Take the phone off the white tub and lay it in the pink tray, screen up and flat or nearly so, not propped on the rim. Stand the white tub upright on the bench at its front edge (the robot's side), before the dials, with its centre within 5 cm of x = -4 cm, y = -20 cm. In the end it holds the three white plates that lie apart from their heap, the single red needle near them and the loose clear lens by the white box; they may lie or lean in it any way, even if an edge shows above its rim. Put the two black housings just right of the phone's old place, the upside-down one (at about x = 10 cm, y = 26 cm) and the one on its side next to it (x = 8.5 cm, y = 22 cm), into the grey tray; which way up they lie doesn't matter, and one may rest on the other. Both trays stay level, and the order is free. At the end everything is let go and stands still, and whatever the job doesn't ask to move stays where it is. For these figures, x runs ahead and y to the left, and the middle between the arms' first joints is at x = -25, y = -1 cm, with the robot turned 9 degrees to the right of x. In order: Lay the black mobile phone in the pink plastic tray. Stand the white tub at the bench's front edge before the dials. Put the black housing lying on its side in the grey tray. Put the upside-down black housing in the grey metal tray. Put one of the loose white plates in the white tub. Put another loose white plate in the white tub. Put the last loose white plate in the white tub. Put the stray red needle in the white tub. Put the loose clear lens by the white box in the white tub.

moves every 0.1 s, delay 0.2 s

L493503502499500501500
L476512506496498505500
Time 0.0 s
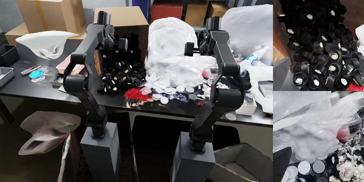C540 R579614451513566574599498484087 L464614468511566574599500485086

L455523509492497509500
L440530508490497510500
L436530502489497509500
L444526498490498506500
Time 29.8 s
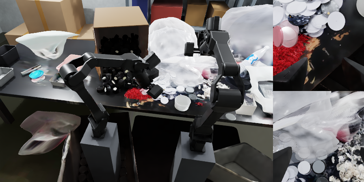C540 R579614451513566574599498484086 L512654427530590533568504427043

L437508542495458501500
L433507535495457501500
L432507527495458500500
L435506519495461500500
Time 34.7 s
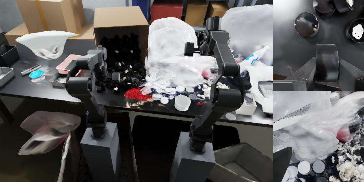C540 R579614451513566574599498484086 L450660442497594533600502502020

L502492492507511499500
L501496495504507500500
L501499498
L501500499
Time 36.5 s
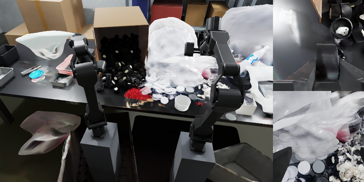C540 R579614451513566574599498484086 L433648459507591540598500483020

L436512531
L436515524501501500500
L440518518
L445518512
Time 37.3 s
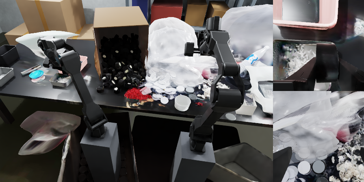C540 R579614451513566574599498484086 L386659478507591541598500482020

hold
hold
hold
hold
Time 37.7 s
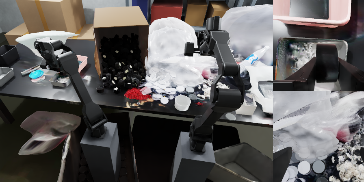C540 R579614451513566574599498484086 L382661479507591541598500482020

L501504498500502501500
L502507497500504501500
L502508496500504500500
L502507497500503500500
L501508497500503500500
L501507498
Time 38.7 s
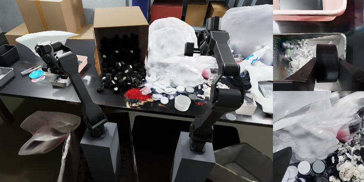C540 R579614451513566574599498484086 L383666477510591541597501475020

L500505500
L500505500
L499505500
L499505500
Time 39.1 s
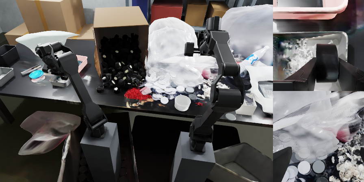C540 R579614451513566574599498484086 L383668477510591541597501474020

L500505500
L500505500
L500505500
L500505500
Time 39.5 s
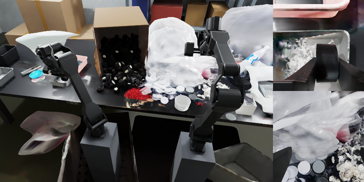C540 R579614451513566574599498484086 L383669477510591541597501474020

L500505500
L500504500
L500503500
hold
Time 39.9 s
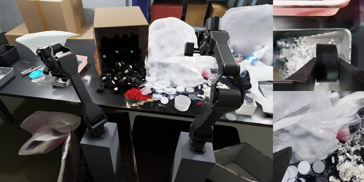C540 R579614451513566574599498484086 L383671477510591541597501474020

hold
hold
L499495501500500500540
L497489501500500500540
L496485501500500500528
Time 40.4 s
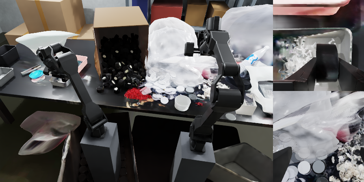C540 R579614451513566574599498484086 L383672477510591541597501474020

L496485501500500500506
L496486501
L497486500
L497485501
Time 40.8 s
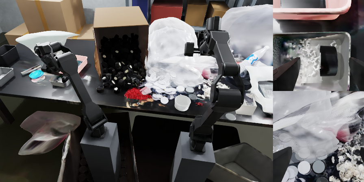C540 R579614451513566574599498484086 L382666477510591541597501474059

L497486501
L497491500
L499498500
hold
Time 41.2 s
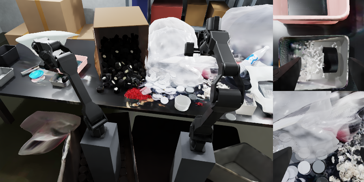C540 R579614451513566574599498484086 L381661477510591541597501474058

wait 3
L503499500
L512497500
L525494499
L538492498499499500500
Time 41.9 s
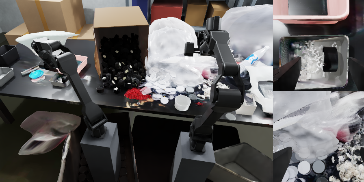C540 R579614451513566574599498484086 L381660477510591541597501474058

L546491494499498500500
L554492490499498500500
L558495484499497500500
L560498479500497500500
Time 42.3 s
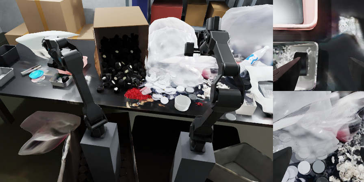C540 R579614451513566574599498484086 L394657476510591540597501475058

L559503474
L555506470500497500500
L550510467500497499500
L543512467501497499500
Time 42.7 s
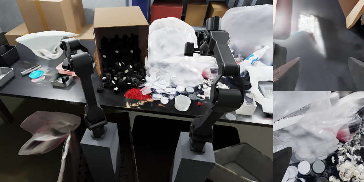C540 R579614451513566574599498484086 L421656467508591540598501478058

L535514470501497499500
L527513474
L519511480501498500500
L511506488
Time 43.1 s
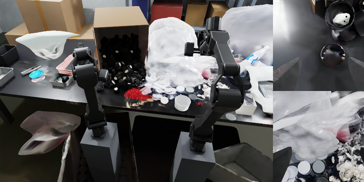C540 R579614451513566574599498484086 L436660456508591541598500481058

L504503495
hold
hold
hold
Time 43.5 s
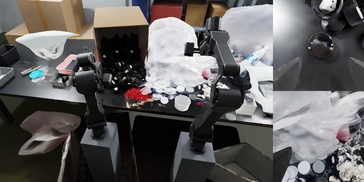C540 R579614451513566574599498484086 L441663451507591542599500483058

hold
L500508505
L500526516
L501541523
L501537518
L501518508
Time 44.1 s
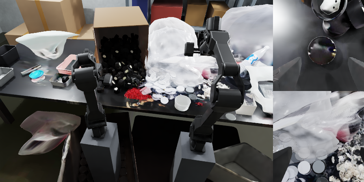C540 R579614451513566574599498484086 L441669454507590542599500483058

L500505502
hold
hold
hold
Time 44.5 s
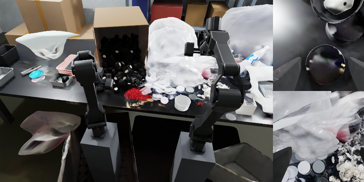C540 R579614451513566574599498484086 L441676458506590542599501483058

L500500500500500500495
L500500500500500500495
L500500500500500500490
L500500500500500500490
L500500500500500500495
L500500500500500500490
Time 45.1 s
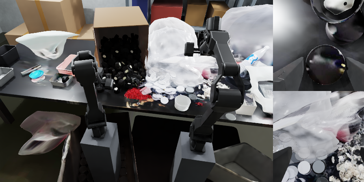C540 R579614451513566574599498484086 L441677458506591542599501483048

L500500500500500500495
L500500500500500500495
L500500500500500500490
L500500500500500500495
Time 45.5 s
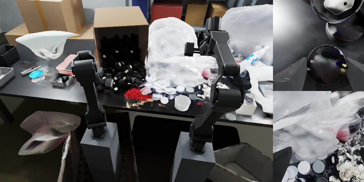C540 R579614451513566574599498484086 L441677458506591542599501483043

L500500500500500500495
L500500500500500500495
L499495498500500500505
L496482493
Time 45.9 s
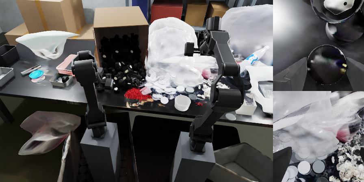C540 R579614451513566574599498484086 L441677458506591542599501483043

L494466486
L493458480
L495462479
L497473484
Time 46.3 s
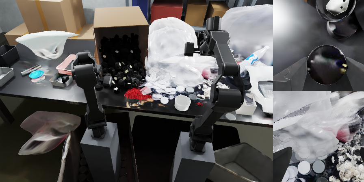C540 R579614451513566574599498484086 L440670455506591542599501484043

L500488493
L500496499
hold
hold
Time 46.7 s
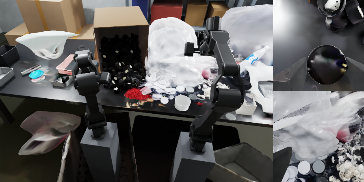C540 R579614451513566574599498484086 L439659449506591542599501484043

hold
L498499502500499500500
L492496506499494499500
L483493513498488499500
L475491519497482499500
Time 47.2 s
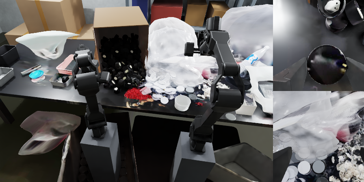C540 R579614451513566574599498484086 L438659450506591542599500484043

L467491524497477499500
L460491527497472499500
L454491529497468499500
L449493530498466499500
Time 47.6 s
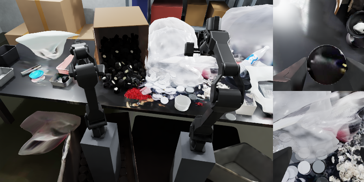C540 R579614451513566574599498484086 L428656458497592539599499511043

L445497529499464500500
L443500527500464500500
L443502524501464501500
L443506520501465501500
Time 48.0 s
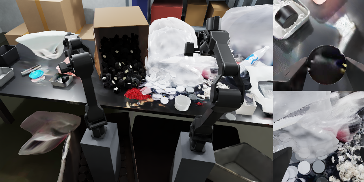C540 R579614451513566574599498484086 L407654469481593530583499555043

L446508516502467502500
L451509512502470502500
L458510508502474503500
L465509506502479503500
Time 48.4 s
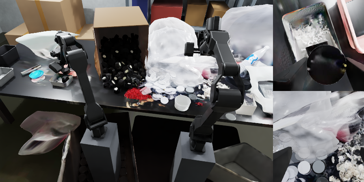C540 R579614451513566574599498484086 L385657477467592519549500587043

L475507503502485502500
L485505501501491501500
L494502500501496500500
hold
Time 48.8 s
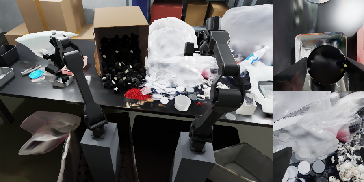C540 R579614451513566574599498484086 L372660478459591511524499597043

hold
hold
hold
L498513501500499500500
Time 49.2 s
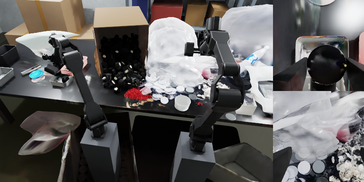C540 R579614451513566574599498484086 L371661478459591510522499598043

L498539502500497500500
L498547500500496500500
L500529498
L500505500
L499499500
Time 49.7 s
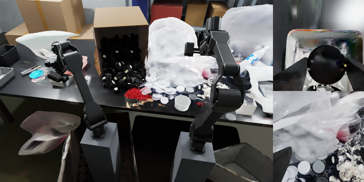C540 R579614451513566574599498484086 L371673478459591509519499598043

hold
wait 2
L501500500499500500514
L500500500500500500512
L500500500500500500508
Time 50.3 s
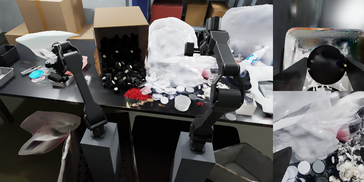C540 R579614451513566574599498484086 L371674478459591509518499598045

hold
hold
hold
hold
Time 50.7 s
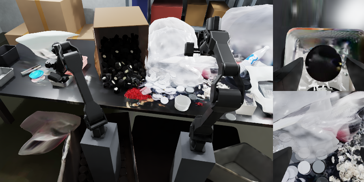C540 R579614451513566574599498484086 L371674478459591509518499598053

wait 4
L500488501
L501460500
L503438496
L504444494
L503473496
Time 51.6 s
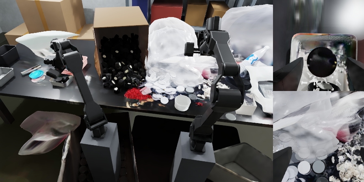C540 R579614451513566574599498484086 L371664478459591509518499598053

L501496499
hold
hold
hold
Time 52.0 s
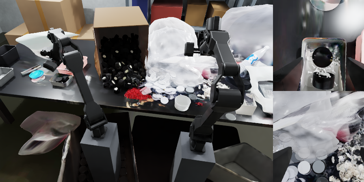C540 R579614451513566574599498484086 L372654477459591509518499598053

R502507503498500500500
R508525510492500500500
R515550517485501501500
R520571519479501503500
R523583515476501504500
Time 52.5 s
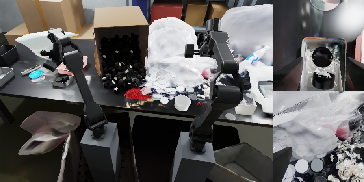C540 R580617452514569571599497484086 L372654477459591509518499598053

R522586508476501505500
R519581500478501505500
R514566495483500505500
R509541495489500504500
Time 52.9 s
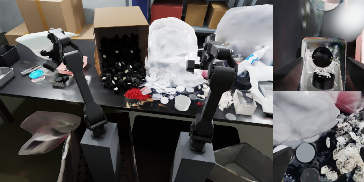C540 R589649457511588546599496483086 L372654477459591509518499598053

R503517498496500502500
R500503500
hold
hold
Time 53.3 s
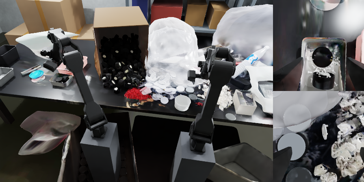C540 R593667455506595530599499483086 L372654477459591509518499598053

hold
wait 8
R501503505498498500460
R503506509497497500460
R502504507498497500463
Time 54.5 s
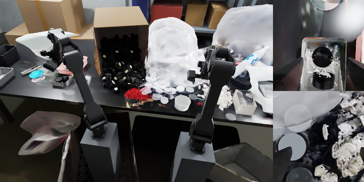C540 R593667455506595531599499483086 L372654477459591509518499598053

R502505506498497500484
R502506507498497500506
R502506507497497501500
R502506505
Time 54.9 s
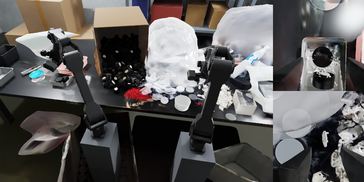C540 R594669458505596528599498488037 L372654477459591509518499598053

R501506504499498500500
R501507504
R501506504499499500500
R501506502
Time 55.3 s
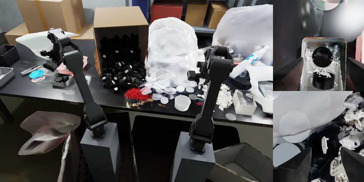C540 R594672460503597526600499490036 L372654477459591509518499598053

R500506501
R500505500
R500506500
R500506500
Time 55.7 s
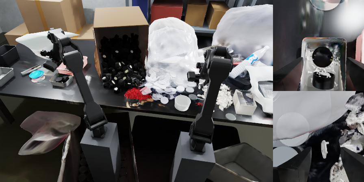C540 R595674461503597525600499491036 L372654477459591509518499598053

R500505500
R500504500
R500505500
R500506500
